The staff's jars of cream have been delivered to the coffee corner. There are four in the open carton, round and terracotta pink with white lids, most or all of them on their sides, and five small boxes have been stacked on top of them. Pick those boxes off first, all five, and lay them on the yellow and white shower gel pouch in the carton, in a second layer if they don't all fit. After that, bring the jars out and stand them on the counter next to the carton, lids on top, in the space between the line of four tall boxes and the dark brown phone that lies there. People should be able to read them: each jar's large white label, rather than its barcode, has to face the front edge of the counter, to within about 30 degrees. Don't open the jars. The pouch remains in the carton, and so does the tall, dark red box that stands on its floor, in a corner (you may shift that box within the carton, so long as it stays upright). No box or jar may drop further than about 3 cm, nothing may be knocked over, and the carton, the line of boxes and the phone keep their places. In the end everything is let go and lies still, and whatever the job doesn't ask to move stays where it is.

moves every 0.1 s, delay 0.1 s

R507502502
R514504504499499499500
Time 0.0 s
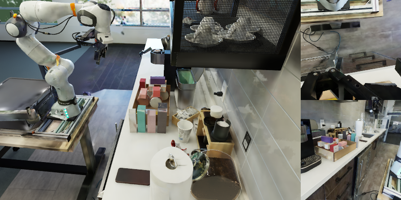C533 R421625551478596517521488597087e318567549

R527508508499498498500
R538511513498498497500
R534509513499498498500
R537509515499498499495
R541508516499498498495
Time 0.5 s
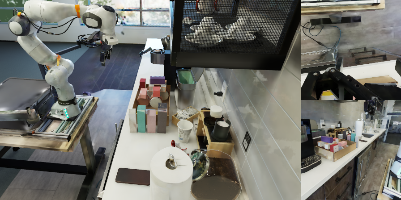C533 R429629553480597514519489598087e324565549

R546508517499498497500
R549509519499498497500
R550510520499498498500
R551510520499498498500
R551510519498498498500
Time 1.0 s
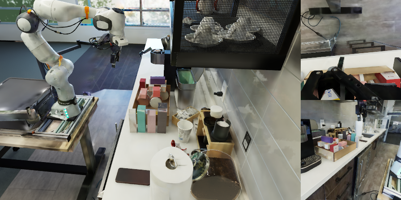C533 R444634557484598511514491599082e335561548

R551510519498498498500
R551511518498498498500
R551511517498498498494
R552511515497498497494
R552511514496498497495
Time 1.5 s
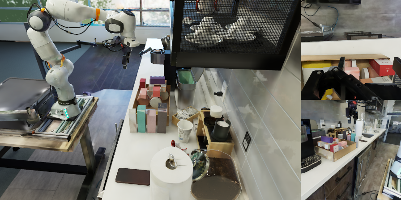C533 R461639564488599510511491599079e350559548

R552511515496498497500
R552512515496498497500
R552512515497498498500
R552512515497498498500
R553513515497498497500
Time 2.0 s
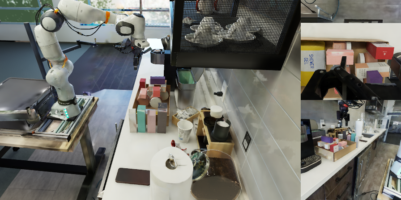C533 R478644569492599507507494600076e365560549

R553513515496498497500
R553513516496498497494
R553513516497499497494
R551512516497499497500
R540509511498499498500
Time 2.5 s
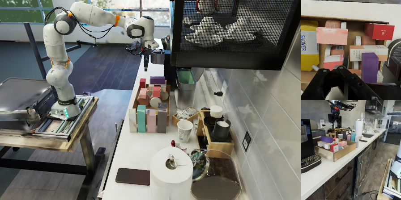C533 R497650574496600504503497600070e381564549

R535507510498499498500
R531506509
R529505508497500498500
R526505508497500498500
R523504507
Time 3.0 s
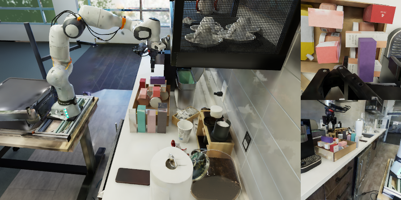C533 R506653577498600502502498600070e390568550

R518503506
R516502504
R514502504
R514502504498500499500
R513503504
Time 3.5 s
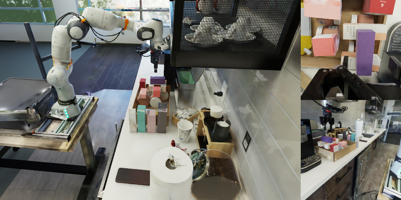C533 R511654578499600502501498600070e395570551

R513503504
R510502503
R508501502
R506500501
R504500501
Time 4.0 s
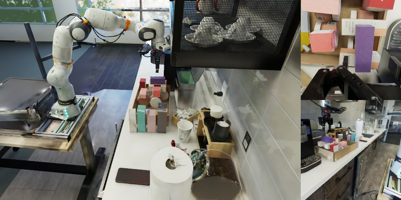C533 R514655579500600501501499600070e397572551

R503500501
R503500501
R502500501
hold
hold
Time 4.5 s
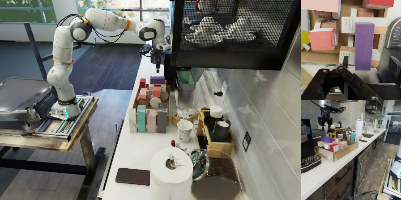C533 R515654580501600500501500600070e398572551

hold
hold
hold
hold
hold
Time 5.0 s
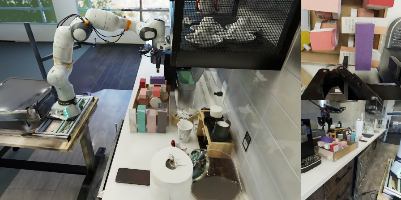C533 R515654579500600500502500600070e398573552

hold
R499506500
R499512500
R499523500
R499532500
R500539501
R500541501
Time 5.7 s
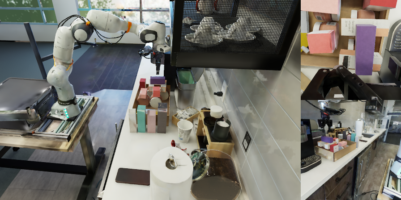C533 R514660580498600500501500600070e400574552

R499536500
R499529500
R499518499
R499511499
R499507499500500497460
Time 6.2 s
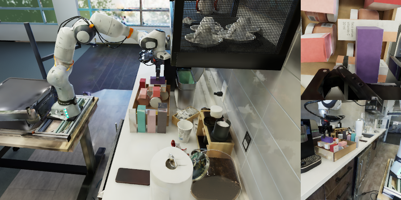C533 R514671580497600500501500600070e402575552

R499506499500500497460
R499505499500500498460
R499504499500500498460
R499503499501500498460
R500503499501500498462
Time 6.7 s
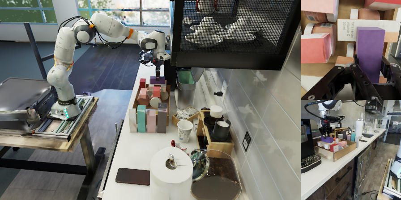C533 R514672580498600499501501600035e402575552

R499495498501500498467
R499488497501499498467
R497479489500494498467
R495471481500488498490
R492471471500481499490
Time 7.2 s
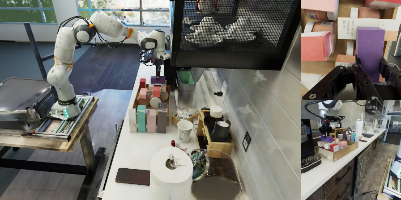C533 R515670580499600500499500600033e402575551

R488474462500477500490
R485481458500474501490
R484487458501473501490
R483492461501472502490
R482494463501472502490
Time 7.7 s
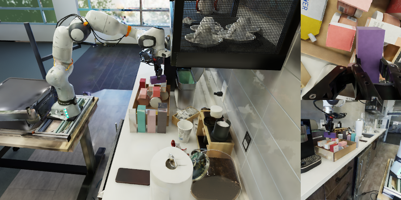C533 R514664567501600498471502596033e397572548

R482494465502472502490
R483494465502472501490
R483493465503472501490
R484493465503472500490
R485493466503472500490
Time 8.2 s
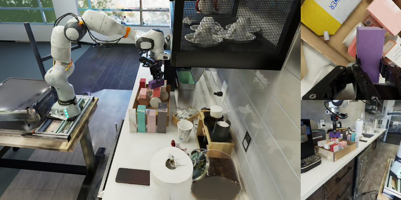C533 R511664552499600498440502580033e394570545

R486494466503472500490
R487494467503472500490
R487494467503472499490
R487496466503472499490
R487497466503472499490
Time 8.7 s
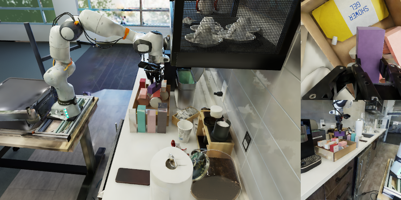C533 R508664538498600498417500555033e392569541

R488502466503472499490
R490506467503472498490
R491517470503474498490
R491526473503476498490
R493524481503482498490
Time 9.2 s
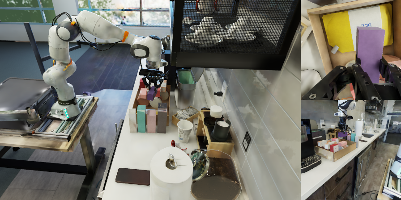C533 R504668525498600497403499525033e391569539

R496530489503488498490
R499536495503492498490
R501540497503494498490
R501532498502496498490
R502528497502497498490
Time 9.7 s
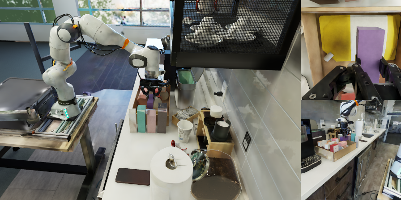C533 R502681521498600498401498512033e393570537

R502523496502498498490
R502520496
R502518496
R502515496
R502510496
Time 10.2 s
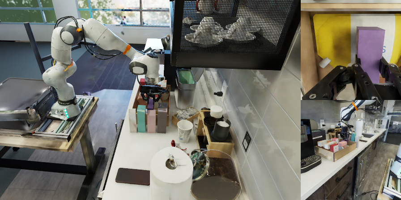C533 R502691521498600500401498512033e397572535

R502507496
R502506495
R502506495
R502507495
R502508495
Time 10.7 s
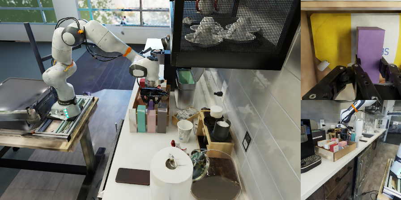C533 R503695521498600500401498512033e399574535

R501506495
R501503495
R501500495
R502498495
R502498495
